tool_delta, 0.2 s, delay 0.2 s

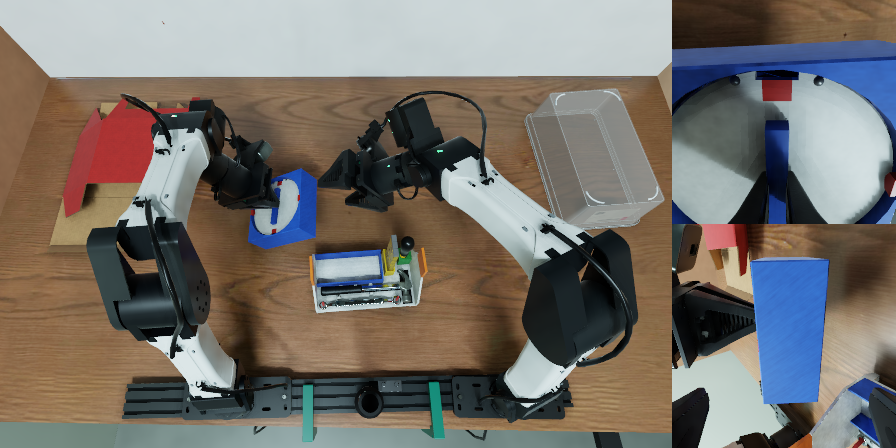R -8 644 321, -82 57 1, 57 82 -3, 84. L -136 693 321, 52 86 -4, 85 -52 -4, 10. Camera 820, -2 93 37, 100 2 0

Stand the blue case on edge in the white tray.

R500501535502497499501 L503509496496502502490
